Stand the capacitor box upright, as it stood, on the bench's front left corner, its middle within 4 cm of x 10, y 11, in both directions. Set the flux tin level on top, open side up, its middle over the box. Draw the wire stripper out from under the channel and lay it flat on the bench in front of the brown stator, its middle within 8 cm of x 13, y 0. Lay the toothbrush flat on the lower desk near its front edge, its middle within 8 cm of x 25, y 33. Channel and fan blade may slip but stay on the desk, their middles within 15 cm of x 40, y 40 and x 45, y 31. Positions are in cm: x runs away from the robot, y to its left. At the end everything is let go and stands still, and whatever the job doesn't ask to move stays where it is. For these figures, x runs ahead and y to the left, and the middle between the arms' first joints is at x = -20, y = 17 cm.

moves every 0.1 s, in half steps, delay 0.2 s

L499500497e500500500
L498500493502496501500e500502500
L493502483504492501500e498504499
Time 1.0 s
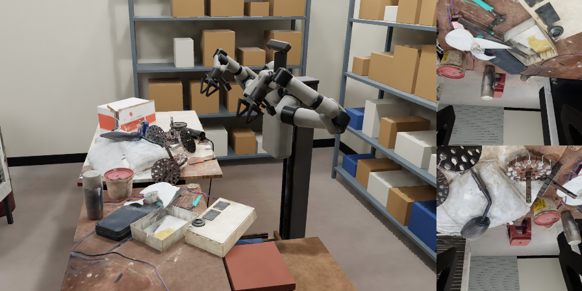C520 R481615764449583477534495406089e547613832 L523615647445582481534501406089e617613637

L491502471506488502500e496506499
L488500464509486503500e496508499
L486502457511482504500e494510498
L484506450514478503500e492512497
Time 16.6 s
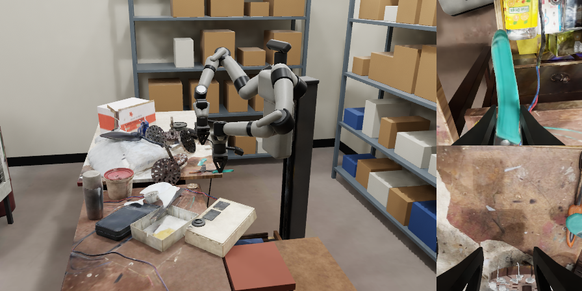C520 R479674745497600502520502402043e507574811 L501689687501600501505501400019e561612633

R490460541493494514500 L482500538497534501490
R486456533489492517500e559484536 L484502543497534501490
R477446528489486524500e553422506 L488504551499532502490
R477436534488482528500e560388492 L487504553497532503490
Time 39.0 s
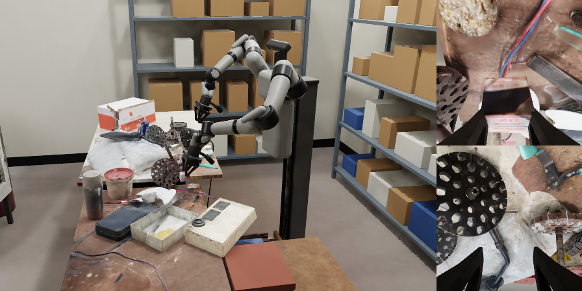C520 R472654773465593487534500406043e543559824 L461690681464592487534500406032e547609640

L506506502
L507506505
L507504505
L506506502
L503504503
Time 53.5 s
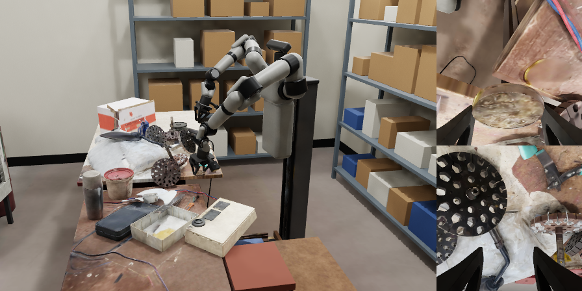C520 R472654773465593487534500406043e543559824 L477695696481596521424500435055e532584658

L519474543500482500490
L519474543499484502490
L519472543501484503490
L520476545502484501490
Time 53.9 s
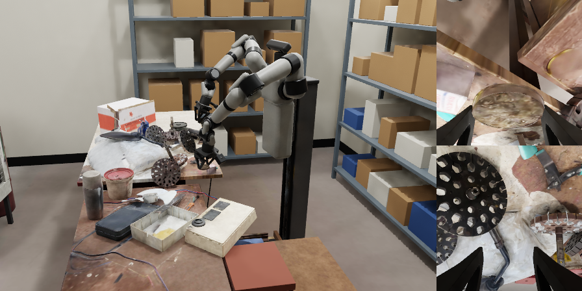C520 R472654773465593487534500406043e543559824 L482690705479596519433500426055e533581657

L519484541500484500490
L511490527501492503490
L510504520
L509514516501498503490
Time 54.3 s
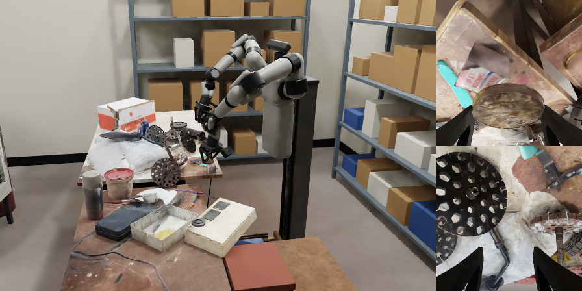C520 R472654773465593487534500406043e543559824 L486687712477596516441500419055e534579657

L513518517
L519520519
L511516517
L504514512
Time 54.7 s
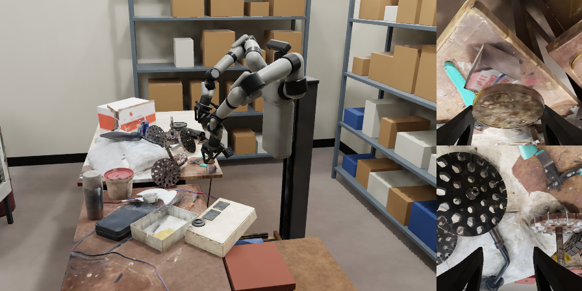C520 R472654773465593487534500406043e543559824 L488688715475596516443499418055e534580657

L504516508e498522495
L502516507e498522495
L500516506
L494512504
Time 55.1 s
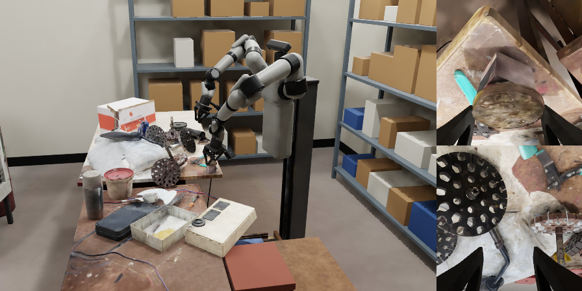C520 R472654773465593487534500406043e543559824 L490691717476596517442500418055e533583657

L493508502
L496504505
L496500505
L496500505
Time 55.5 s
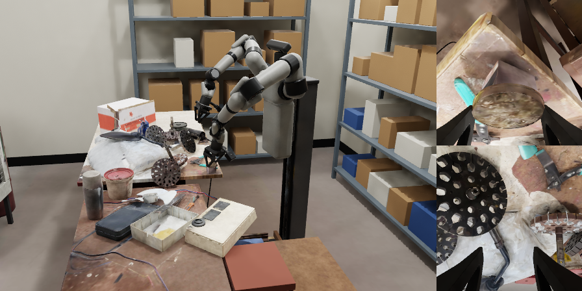C520 R472654773465593487534500406043e543559824 L491693717477596516443500418055e533585656

L496502505
L497502503
L497500503
hold
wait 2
